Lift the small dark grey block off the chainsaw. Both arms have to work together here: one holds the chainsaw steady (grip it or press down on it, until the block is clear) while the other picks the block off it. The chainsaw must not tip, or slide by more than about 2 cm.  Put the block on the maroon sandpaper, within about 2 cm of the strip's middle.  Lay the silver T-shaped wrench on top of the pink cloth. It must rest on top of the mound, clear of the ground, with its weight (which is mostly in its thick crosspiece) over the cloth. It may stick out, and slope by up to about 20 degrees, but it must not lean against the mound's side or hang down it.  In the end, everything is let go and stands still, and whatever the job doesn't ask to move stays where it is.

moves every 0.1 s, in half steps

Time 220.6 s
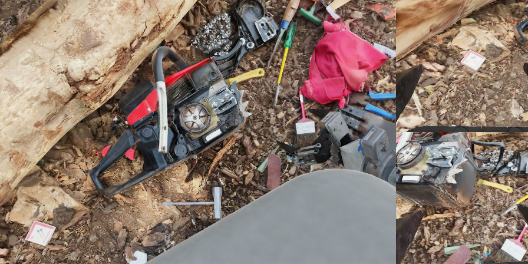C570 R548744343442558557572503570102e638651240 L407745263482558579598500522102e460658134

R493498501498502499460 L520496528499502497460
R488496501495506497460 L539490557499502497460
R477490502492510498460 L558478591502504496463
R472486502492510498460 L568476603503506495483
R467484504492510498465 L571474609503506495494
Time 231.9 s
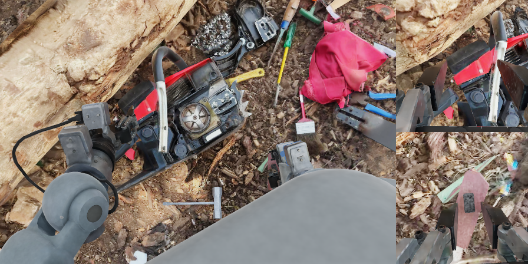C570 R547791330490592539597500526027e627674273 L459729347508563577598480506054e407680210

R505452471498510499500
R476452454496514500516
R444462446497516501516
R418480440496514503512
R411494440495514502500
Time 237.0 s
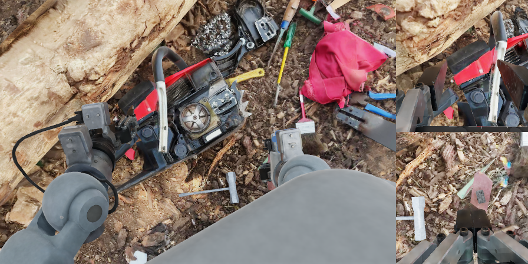C570 R541776328495594533599501513000e624678266 L459728347508563577598480506054e407680210

R497500496
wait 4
R481514484500500500540
R463526471500500500540
R451536460500500500536
R449538464501502498516
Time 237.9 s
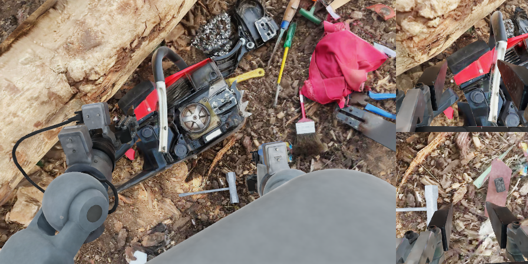C570 R534781322495594534599501512041e619683263 L459728347508563577598480506054e407680210

R444540459498502499505
R444538459
R451536464
R454536466
R475522483
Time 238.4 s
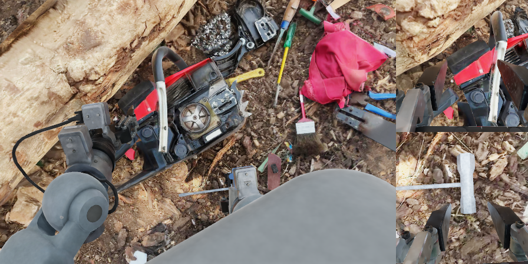C570 R521789312495594533599501512043e608691259 L459728347508563577598480506054e407680210

R494508495
R502500505
R502500505
R502500505
R503500504
R501500503
R500500504
R501500503
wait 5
R504504506503502499500
R504508511
R502510510
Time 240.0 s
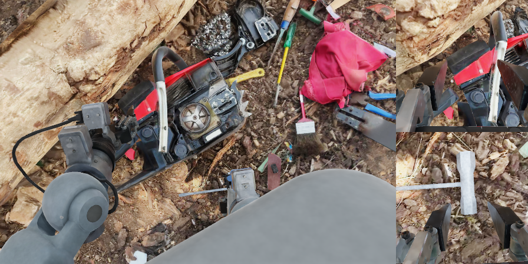C570 R521791313496594534599500511043e606692259 L459728347508563577598480506054e407680210

R499510511
R501508507
R501508507
R499510506
R498514508
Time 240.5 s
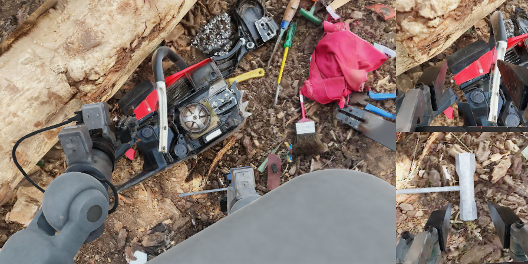C570 R521793314496594534599500511043e606693260 L459728347508563577598480506054e407680210

R499510506
R499510506
R498512508
R499512506
R498506504500502500460
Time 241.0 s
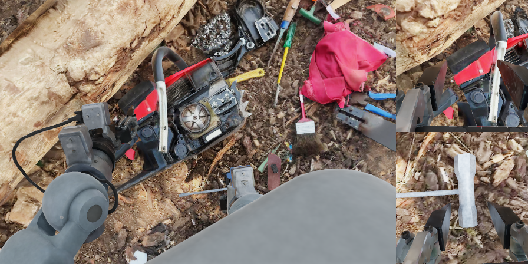C570 R521796315496594534599500511038e605693260 L459728347508563577598480506054e407680210

R497502501500502500460
R499500502500500500468
R501500503500500500480
R501500503500500500480
R501500503500500500480
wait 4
R508470506
R517438511
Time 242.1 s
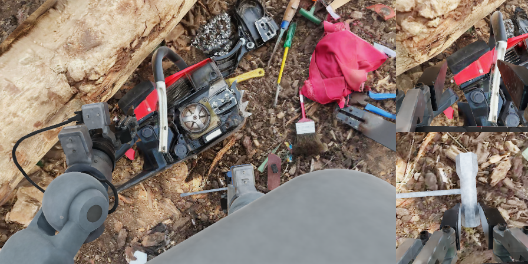C570 R523793316497594533599499511022e607692261 L459728347508563577598480506054e407680210

R539422528502496501490
R558426540501494503490
R582442556502492501490
R584454560502490501490
R590460562502490501490
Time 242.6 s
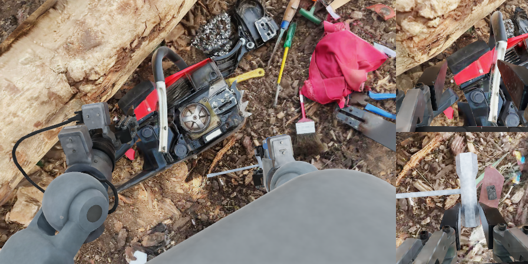C570 R540779327494594533598500518022e624677268 L459728347508563577598480506054e407680210

R590462562502488501490
R591466565503488499490
R590468567501490498490
R587472572501490498490e545396562
R586474578501488498490e536396567
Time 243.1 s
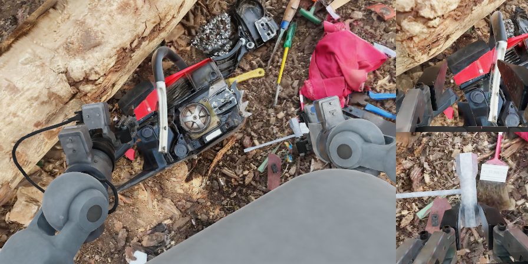C570 R561771344490594532596501528022e638654281 L459728347508563577598480506054e407680210

R584478582501488498490
R583482585501490498490
R579486588501490498490
R576486594501490498490
R575488597502492496490
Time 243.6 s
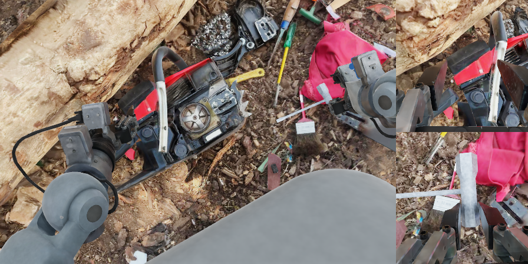C570 R580767365487594531593501538022e640638293 L459728347508563577598480506054e407680210

R572490603504492497490e490482533
R568490601503490499490e489494530
R572492598501490498490
R568500601501492498490
R564508605500494500490
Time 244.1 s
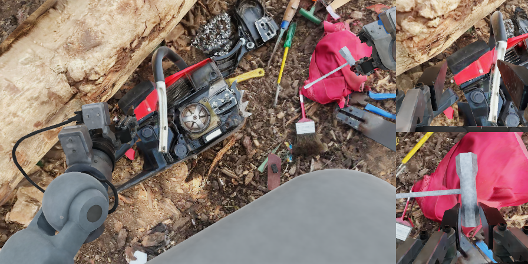C570 R595766389484594529588500548022e637641299 L459728347508563577598480506054e407680210

R549528591
R538542581e455562538
R520548546e463544531
R514542522
R504530506
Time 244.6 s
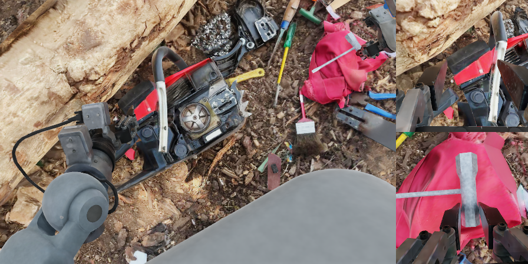C570 R602775402484594530588500547022e629653304 L459728347508563577598480506054e407680210

R499520502
R499508502
R498504499
hold
hold
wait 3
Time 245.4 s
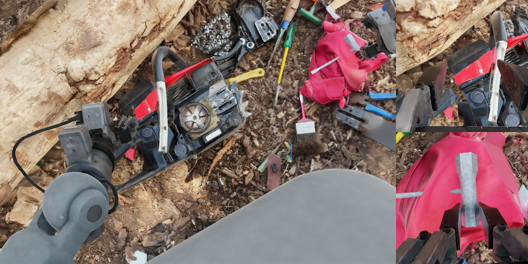C570 R602777403484594530588500547022e627655305 L459728347508563577598480506054e407680210

hold
hold
hold
hold
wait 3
R500504500
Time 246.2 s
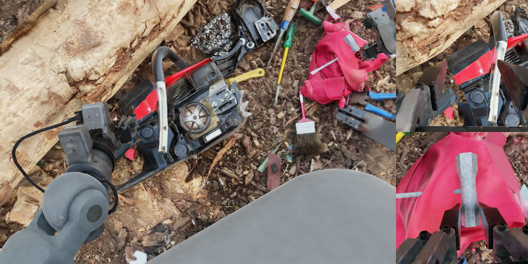C570 R602777402484594530588500547022e627655305 L459728347508563577598480506054e407680210

R500508500
R502506501500500500520
R503500504501502498520
R503498504501502498516
R499498502500500500505
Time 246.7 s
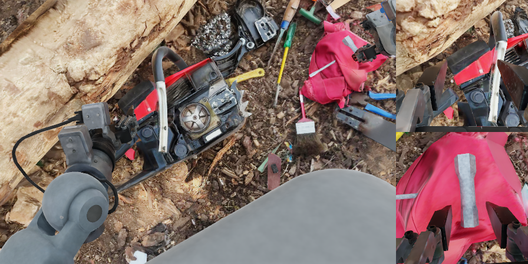C570 R602778402484594530588500547039e627656305 L459728347508563577598480506054e407680210

hold
hold
hold
R505474498
R505450494
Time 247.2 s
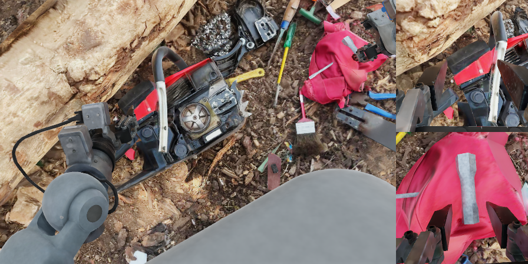C570 R602775402484594529588500547040e629653304 L459728347508563577598480506054e407680210

R509424491
R505414485e539404497
R504420487e532404503
R505436485
R501472485
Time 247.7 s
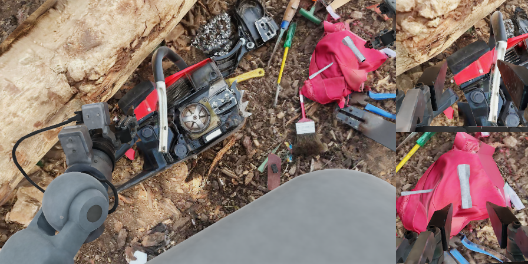C570 R604757399484594530588500547040e636634304 L459728347508563577598480506054e407680210

R501492494
hold
hold
hold
hold
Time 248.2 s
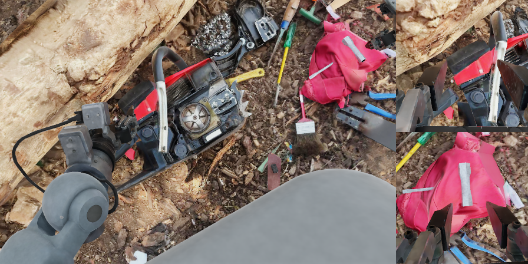C570 R604756399484594530588500547040e636633304 L459728347508563577598480506054e407680210

hold
hold
hold
hold
hold
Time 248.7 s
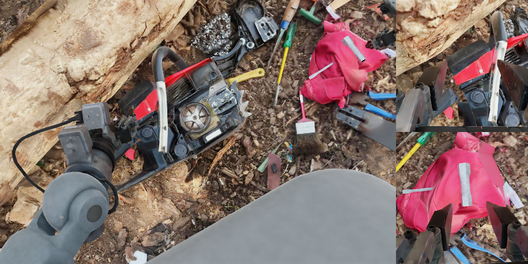C570 R604756399484594530588500547040e636633304 L459728347508563577598480506054e407680210

hold
hold
hold
hold
hold
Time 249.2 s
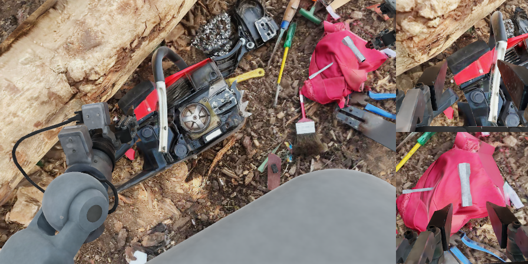C570 R604756399484594530588500547040e636633304 L459728347508563577598480506054e407680210

done
